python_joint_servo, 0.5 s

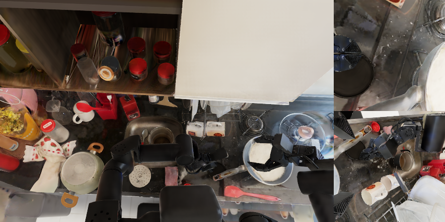R joints 30 -61 -50 -137 -28 50 78, 329 -307 274, 24 59 -77, 93 -38 0, 103. L joints -61 9 -84 -98 82 58 31, 324 -201 43, 18 -50 -85, -94 -34 0, 2. Camera 74 54 1197, 43 1 -90, 5 -100 1
right.servo_j([0.526, -1.066, -0.873, -2.396, -0.485, 0.874, 1.359])
right.gripper.move(0.103)
left.servo_j([-1.066, 0.165, -1.473, -1.717, 1.429, 1.007, 0.541])
left.gripper.move(0.002)

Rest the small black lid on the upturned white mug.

left.servo_j([-1.120, 0.232, -1.379, -1.834, 1.605, 1.102, 0.649])
left.gripper.move(0.000)
